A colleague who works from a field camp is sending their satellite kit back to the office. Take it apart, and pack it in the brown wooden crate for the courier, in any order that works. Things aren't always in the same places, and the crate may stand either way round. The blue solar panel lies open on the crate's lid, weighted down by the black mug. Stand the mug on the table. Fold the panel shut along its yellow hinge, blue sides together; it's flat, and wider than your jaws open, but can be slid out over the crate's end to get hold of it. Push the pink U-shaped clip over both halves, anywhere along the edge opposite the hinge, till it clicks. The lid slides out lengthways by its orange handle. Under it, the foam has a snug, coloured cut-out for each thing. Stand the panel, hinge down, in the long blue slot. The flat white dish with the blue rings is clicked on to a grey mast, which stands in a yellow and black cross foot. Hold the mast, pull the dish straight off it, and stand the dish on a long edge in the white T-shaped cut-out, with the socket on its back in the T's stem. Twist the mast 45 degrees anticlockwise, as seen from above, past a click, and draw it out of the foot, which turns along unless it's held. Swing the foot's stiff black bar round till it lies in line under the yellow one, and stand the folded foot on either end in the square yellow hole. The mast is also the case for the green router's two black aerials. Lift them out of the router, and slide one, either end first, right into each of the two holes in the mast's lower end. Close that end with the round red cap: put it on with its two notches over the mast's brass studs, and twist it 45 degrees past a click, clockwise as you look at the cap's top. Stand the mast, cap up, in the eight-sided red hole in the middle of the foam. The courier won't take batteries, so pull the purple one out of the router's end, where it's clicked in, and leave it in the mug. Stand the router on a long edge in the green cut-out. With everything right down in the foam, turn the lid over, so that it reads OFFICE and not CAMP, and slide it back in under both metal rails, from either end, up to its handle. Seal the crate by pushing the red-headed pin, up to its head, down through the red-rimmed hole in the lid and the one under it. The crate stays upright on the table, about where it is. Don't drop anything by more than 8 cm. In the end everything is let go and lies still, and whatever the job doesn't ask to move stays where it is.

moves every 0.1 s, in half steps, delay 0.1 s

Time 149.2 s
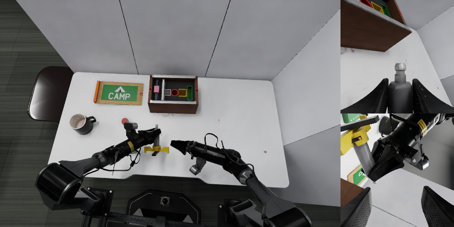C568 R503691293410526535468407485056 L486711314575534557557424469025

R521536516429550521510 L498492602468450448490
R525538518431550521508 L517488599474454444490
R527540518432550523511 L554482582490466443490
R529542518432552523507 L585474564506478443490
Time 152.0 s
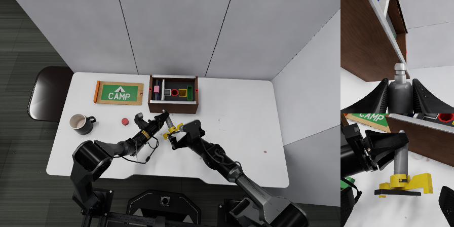C568 R509700309452565558586522546094 L496714334565517574525403500025

R508518493496498494500
R504510496
R502506496
hold
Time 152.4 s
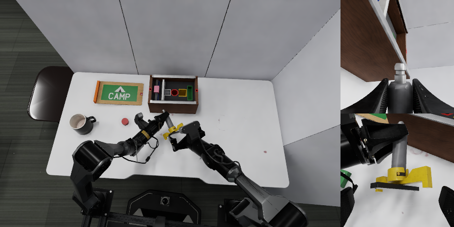C568 R509702308453568557586519548094 L496714334565517574525403500025

hold
hold
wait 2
R497514510500500500500
R491528519502498498500
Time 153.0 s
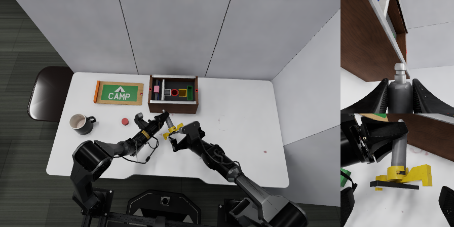C568 R509703308453568556586520548094 L496714334565517574525403500025

R486534527
R484532533
R482526533506500502494
R480520534506500502494
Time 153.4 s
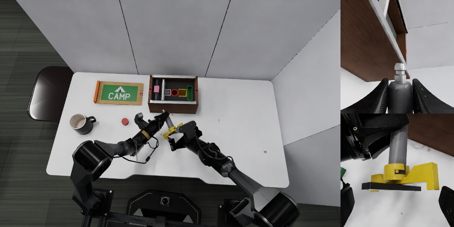C568 R507711310454571554585519548092 L496714334565517574525403500025

R486498529508500503485
R494480525508500503487
R499472518508500503486
R503472516506502502491
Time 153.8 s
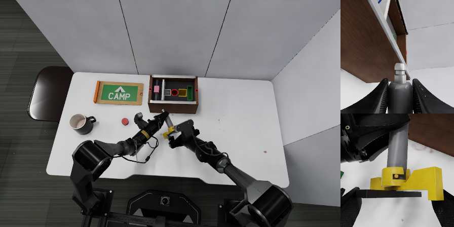C568 R505712312453570554585520548076 L496714334565517574525403500025

R505472512506502502486 L504500496
R505474510504502502490 L504500496
R505472510506500502485 L504500496
R503472508506500502489 L504500496
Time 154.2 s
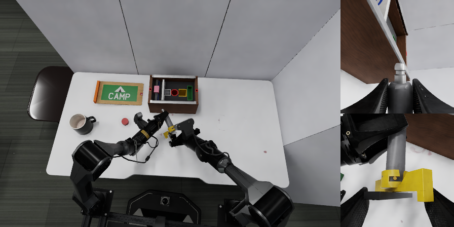C568 R506711313454570555586520548058 L495714334565517574525403500025

R501472508506500502484 L504500496
R498472506506498502489 L504502498
R498472506506498502484 L502502498
R496472504506498502488
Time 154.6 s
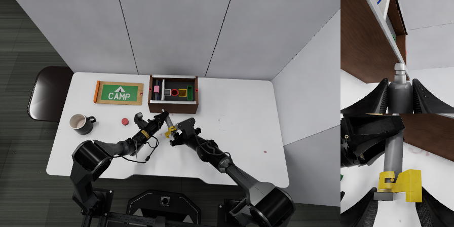C568 R507710313454570555586519547038 L496714334565517574525403500025

R496472504506498502478
R496474506506498502483
R496476506506500502504
R501478508506500502505
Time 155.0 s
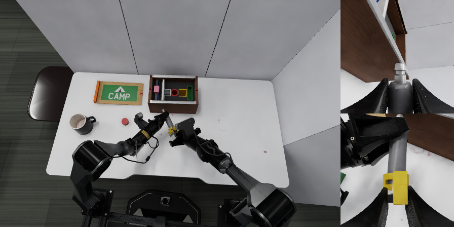C568 R506709312454570554585519548020 L496714334565517574525403500025

R501478510506500504500
R499478508506500504500
R498482506
R498488506
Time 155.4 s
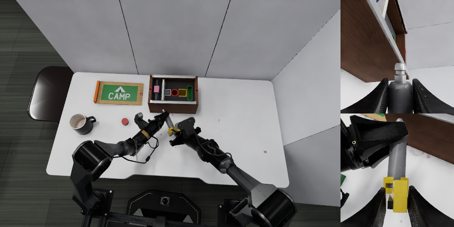C568 R506707313453569555585519549023 L496714334565517574525403500025

R497492508
R493494513500502500500
R491496517500504500500
R491502517498504498500
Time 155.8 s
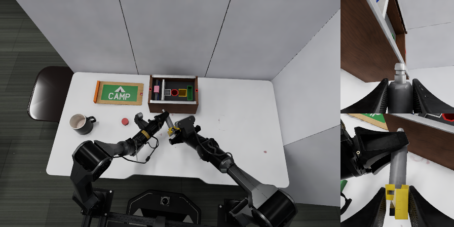C568 R505704315453567557585519548023 L496714334565517574525403500025

R495512508496502496477
R496516500494502496477
R498516496494500496488
R498516496496500496488
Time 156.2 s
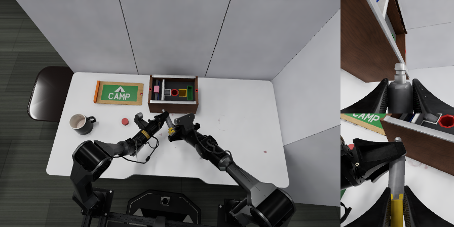C568 R505703317454567558587519546012 L496714334565517574525403500025

R498516494496498496488
R498518496
R498516496
R500516496
